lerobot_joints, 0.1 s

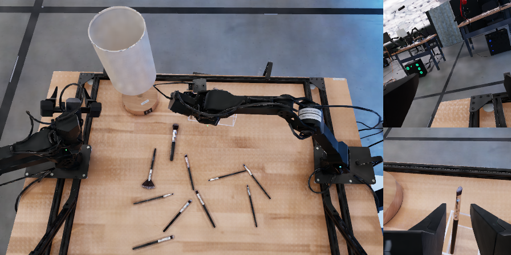R joints -10 129 112 -48 46 63, 213 28 146, 76 16 -63, 14 -99 -8, 21. L joints 19 1 4 -13 -84 13, 189 437 192, 97 22 -1, 20 -90 -39, 80. Camera -326 35 1025, 42 0 -91, 2 -100 1
{"right_j1.pos": -10.5, "right_j2.pos": 129.1, "right_j3.pos": 111.7, "right_j4.pos": -47.6, "right_j5.pos": 45.5, "right_j6.pos": 63.2, "right_grip.pos": 26, "left_j1.pos": 19.4, "left_j2.pos": 1.2, "left_j3.pos": 4.0, "left_j4.pos": -12.7, "left_j5.pos": -84.3, "left_j6.pos": 12.7, "left_grip.pos": 100}

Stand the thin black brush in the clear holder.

{"right_j1.pos": -10.2, "right_j2.pos": 129.0, "right_j3.pos": 112.2, "right_j4.pos": -48.4, "right_j5.pos": 45.6, "right_j6.pos": 63.6, "right_grip.pos": 26, "left_j1.pos": 19.4, "left_j2.pos": 1.2, "left_j3.pos": 4.0, "left_j4.pos": -12.7, "left_j5.pos": -84.3, "left_j6.pos": 12.7, "left_grip.pos": 100}
